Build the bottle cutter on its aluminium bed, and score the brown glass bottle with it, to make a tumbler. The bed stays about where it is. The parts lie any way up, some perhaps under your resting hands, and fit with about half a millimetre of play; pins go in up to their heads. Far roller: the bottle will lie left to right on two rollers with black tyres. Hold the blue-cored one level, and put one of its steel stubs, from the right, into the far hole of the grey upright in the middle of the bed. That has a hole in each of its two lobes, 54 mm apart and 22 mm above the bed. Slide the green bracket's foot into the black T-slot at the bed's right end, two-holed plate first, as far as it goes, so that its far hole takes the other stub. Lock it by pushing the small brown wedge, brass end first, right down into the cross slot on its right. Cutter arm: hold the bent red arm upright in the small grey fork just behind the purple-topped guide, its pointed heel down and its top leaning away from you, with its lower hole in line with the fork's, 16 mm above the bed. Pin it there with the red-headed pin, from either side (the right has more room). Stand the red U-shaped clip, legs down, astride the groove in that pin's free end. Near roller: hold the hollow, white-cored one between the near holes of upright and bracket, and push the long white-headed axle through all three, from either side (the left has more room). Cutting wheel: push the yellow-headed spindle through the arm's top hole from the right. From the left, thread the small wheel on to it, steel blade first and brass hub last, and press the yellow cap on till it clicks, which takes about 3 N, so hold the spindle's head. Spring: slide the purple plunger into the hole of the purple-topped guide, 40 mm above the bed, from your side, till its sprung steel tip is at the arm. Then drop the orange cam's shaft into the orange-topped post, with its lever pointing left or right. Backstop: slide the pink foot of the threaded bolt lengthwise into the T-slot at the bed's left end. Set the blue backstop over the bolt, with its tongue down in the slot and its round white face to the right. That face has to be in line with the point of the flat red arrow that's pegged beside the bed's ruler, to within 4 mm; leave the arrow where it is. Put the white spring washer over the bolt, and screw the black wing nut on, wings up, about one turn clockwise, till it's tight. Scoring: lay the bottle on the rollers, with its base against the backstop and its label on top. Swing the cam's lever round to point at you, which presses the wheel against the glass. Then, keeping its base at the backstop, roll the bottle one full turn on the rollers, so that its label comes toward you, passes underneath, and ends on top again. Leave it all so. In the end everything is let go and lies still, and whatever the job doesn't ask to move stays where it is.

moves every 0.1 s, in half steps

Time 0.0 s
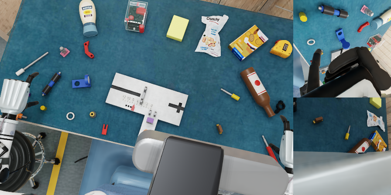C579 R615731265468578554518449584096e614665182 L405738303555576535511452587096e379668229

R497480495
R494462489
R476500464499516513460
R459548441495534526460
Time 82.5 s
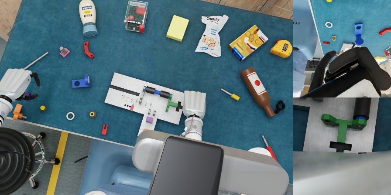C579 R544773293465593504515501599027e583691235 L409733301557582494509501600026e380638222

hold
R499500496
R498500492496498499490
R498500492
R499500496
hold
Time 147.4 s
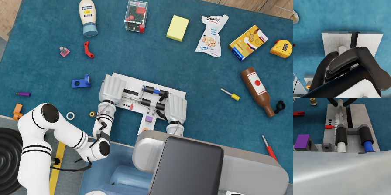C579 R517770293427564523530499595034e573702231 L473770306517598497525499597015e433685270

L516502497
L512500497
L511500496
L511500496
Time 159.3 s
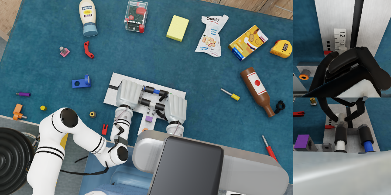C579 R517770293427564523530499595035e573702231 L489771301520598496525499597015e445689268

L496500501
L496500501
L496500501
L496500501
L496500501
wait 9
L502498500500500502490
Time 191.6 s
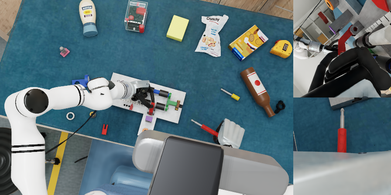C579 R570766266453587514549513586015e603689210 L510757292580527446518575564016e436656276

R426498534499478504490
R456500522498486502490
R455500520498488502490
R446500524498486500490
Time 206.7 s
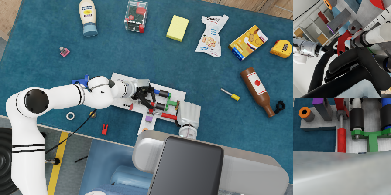C579 R535771281448585499525516595015e584696230 L510758293579528446518574564037e436657276

R488498501
R488498503
R488500503
R488500503
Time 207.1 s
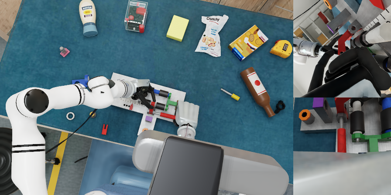C579 R533771281448585499525516595015e583697230 L510758293579528446518574564037e436657276

R488498503
R490498500
R488498501
R490498502
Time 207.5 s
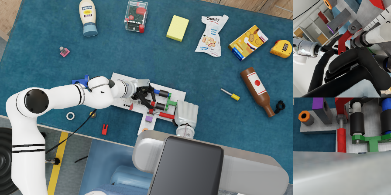C579 R532771282448586500526516595015e582697231 L510758293579528446518574564037e436657276

R490498502
R500500500500500500490
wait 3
R498500498504502499490
R500500498506502501490
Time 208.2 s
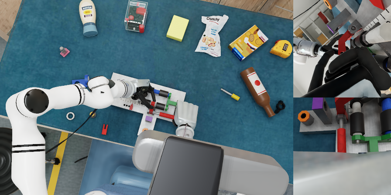C579 R532771281449586501527515595015e581698230 L510758293579528446518574564037e436657276

R500502498506502501490
R500502498508504498490
hold
hold
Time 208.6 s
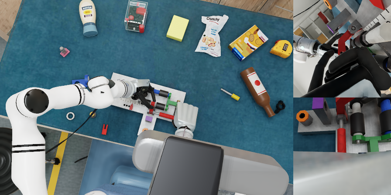C579 R532771281449586505528511595015e580700229 L510758293579528446518574564037e436657276

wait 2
R498500500
R496498501
R494498501
R490498502
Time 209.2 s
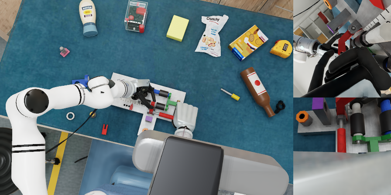C579 R532771281449586506529511595015e579700229 L510758293579528446518574564037e436657276

R488500503
R488500503
R490498502e491492514
R488498503e489490517
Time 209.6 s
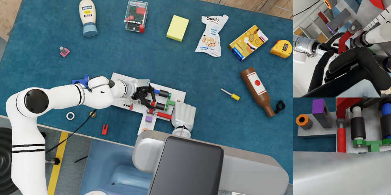C579 R530771282449586506529511595015e577700231 L510758293579528446518574564037e436657276

R491498504
R491500504
R488500503
R488498503
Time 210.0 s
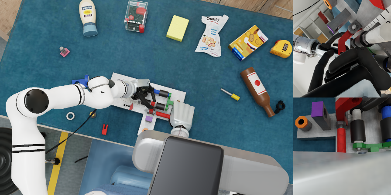C579 R529771282450586506529511595015e575700232 L510758293579528446518574564037e436657276

R486498503
R488498503e489490515
R490498502e491490514
R494498501
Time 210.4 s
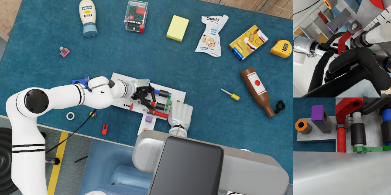C579 R527771282450586506529511595015e574699234 L510758293579528446518574564037e436657276

R494498501
R496498501
R496498501
R494498501
R494498501
R496498501
R496498501
R494498501
R494498501
R496498501
R496498501
R494498501
R494498501
R496498501
R496498501
R494498501
R494498501
R496498501
R496498501
R494498501
R494498501
R496498501
R496498501
R498498500
R500500500
R500500500500500500519
R498498500500500500519
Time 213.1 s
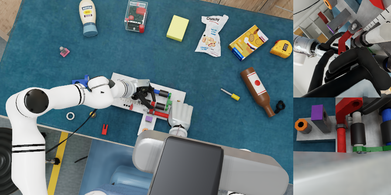C579 R527771282450586506529510595019e574699234 L510758293579528446518574564037e436657276

R498498500500500500514
R498498500500500500505
R498500498
hold
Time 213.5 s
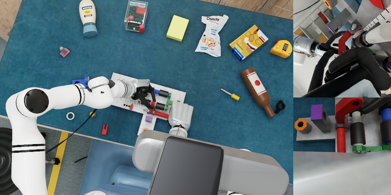C579 R528771282450586506530510595025e573699234 L510758293579528446518574564037e436657276

hold
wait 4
Re491480523
Re478460542
R503498503e471450547
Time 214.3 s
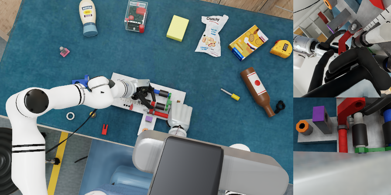C579 R527772282448585506530511595025e571695239 L510758293579528446518574564037e436657276

R505496505e467450544
R505496505e462450541
R505498503e467462530
R503498503
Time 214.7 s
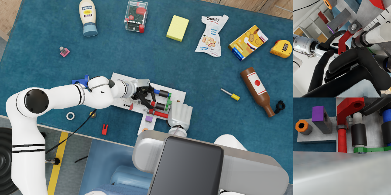C579 R527771282449586506529511595025e564687246 L510758293579528446518574564037e436657276

hold
hold
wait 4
R502470500
R502442500
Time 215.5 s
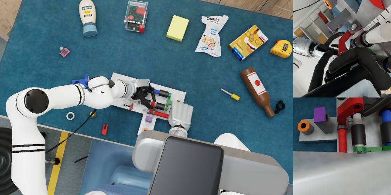C579 R527768282450586506529511595025e565683247 L510758293579528446518574564037e436657276

R508408500
R518390496
R530382496505500503500
R534384495507498503500
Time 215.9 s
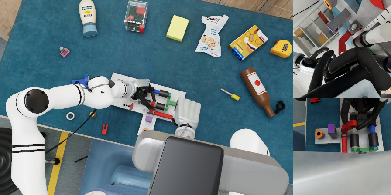C579 R531747281449586507529510595025e572670248 L510758293579528446518574564037e436657276

R550418514
R561450538504500501500
R597484534505500503500
R627504520505500503500
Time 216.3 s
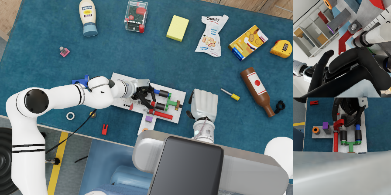C579 R546738287447584509527507596025e588657241 L510758293579528446518574564037e436657276

R656514485502502500500
R663508467504500499500
R653494442502500500500
R642482428502500500500
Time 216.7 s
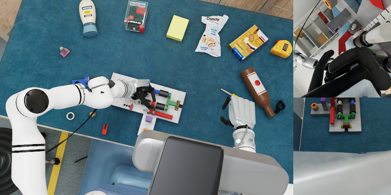C579 R575738280445583512527504596025e606646218 L510758293579528446518574564037e436657276

R612470423504500499500
R597466420
R593474437502500498500
R602486453502498498500
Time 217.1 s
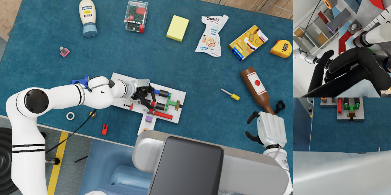C579 R593732267443581514527502596025e610635198 L510758293579528446518574564037e436657276

R611498464
R610502470501500494500
R589502477
R570504481501498496500
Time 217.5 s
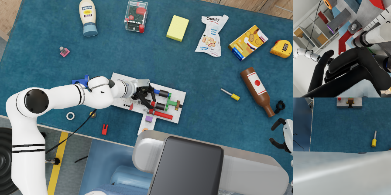C579 R612732262444581515527501596025e609633191 L510758293579528446518574564038e436657276

R534502489
R513504495
R496502499
hold
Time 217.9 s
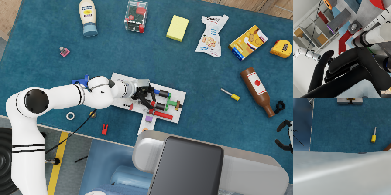C579 R615732261445582515526500597025e610633190 L510758293579528446518574564038e435657276

hold
L485478507
L469458517
L447466501519512504483
L440488480530522508483
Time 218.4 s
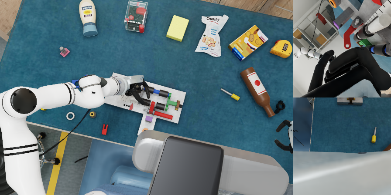C579 R615732261444582515526500597025e610633190 L503752295578532447518570569030e430651275

L454500465528532508491
L455502473539538510500e428524489
L451504472550544512500
L454502475558546512500
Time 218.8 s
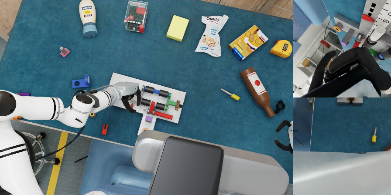C579 R615732261444582515526500597025e610634190 L494753288559554440534551579025e419653272

L460502476558544512500
L466502475554544513500
L464504475554544513500
L464506475554542511500
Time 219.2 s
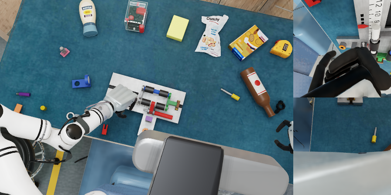C579 R615732261444582515526500597025e610634190 L486754284534581453557522579025e407663267

L464506473552542511500
L466504475552542511500
L468506474552542511500
L465506473552542511500
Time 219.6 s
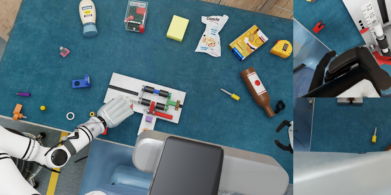C579 R615732261444582515526500597025e610634190 L479755279515597479578501562025e397672258

L464506473554544511500
L464510473554544513500
L463512471552544513500
L463512471552544513500
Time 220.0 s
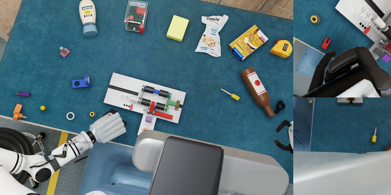C579 R615732261444582515526500597025e610634190 L472756275506599514594490533025e390677248

L459512472554544515500
L459518470554544513500
L459522470554546513500
L468542474552544513500
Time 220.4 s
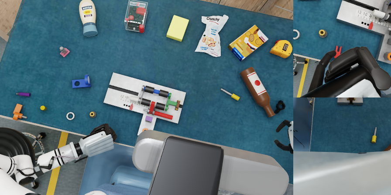C579 R615732261444582515526500597025e610634190 L463760270506587550600494498025e389681245

L475558479552542511500
L487560486530526506500
L496554493511510502500
L503528497
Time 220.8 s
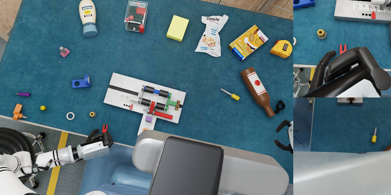C579 R615732261444582515526500597025e610634190 L461771268512576563598500482025e394692242

L501510496
hold
hold
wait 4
L500506500
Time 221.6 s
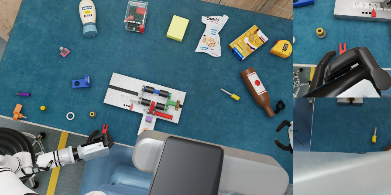C579 R615732261444582515526500597025e610634190 L461772267512576563598499482025e394693241

L500512500
L502514500
L502514500
L502512500
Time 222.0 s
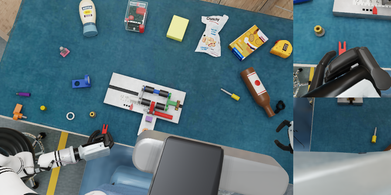C579 R615732261444582515526500597025e610634190 L461775267512576563598499482025e396696241

L500512502
L500514502
L500512500
L500510500
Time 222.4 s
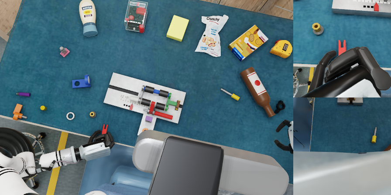C579 R615732261444582515526500597025e610634190 L462777267512576563598499482025e397698240

L500512502
L500510502
L500506500
L500500500
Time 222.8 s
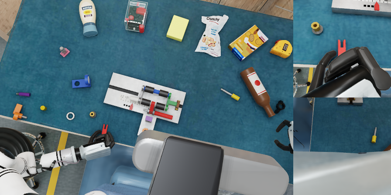C579 R615732261444582515526500597025e610634190 L462778267513576564598499482025e398699239

hold
hold
hold
hold
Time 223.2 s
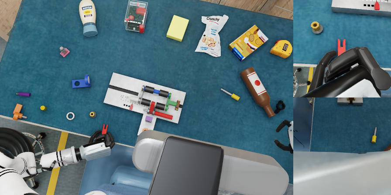C579 R615732261444582515526500597025e610634190 L462778267512576563598499482025e398699239

L500500502502500500477
L500500500502500500477
L500500500500500498487
L500500500500500498487
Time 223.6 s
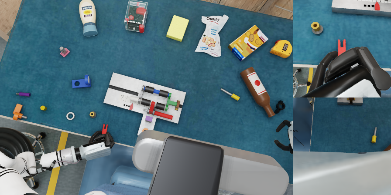C579 R615732261444582515526500597025e610634190 L462778267513576564598499482017e398699239

L500500500500500500487
hold
hold
hold
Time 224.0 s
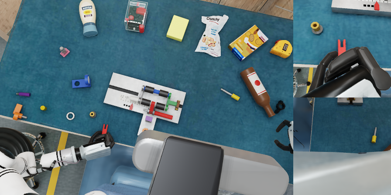C579 R615732261444582515526500597025e610634190 L462778267513576564598499482017e397698240

hold
L500472500
L500444500
L508422507481484486490
L514414509462470475490
